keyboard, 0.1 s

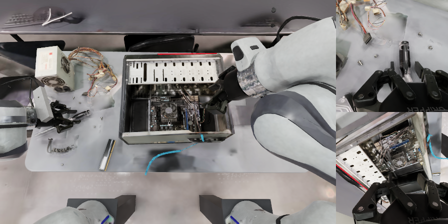R 134 503 226, -34 93 16, -40 1 -92, 61. L -406 777 248, 55 79 29, 46 0 -89, 51. Camera 797, 1 94 33, 100 -1 0

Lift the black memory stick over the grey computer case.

R> x1 L> d1 r14 s2 e2 x1
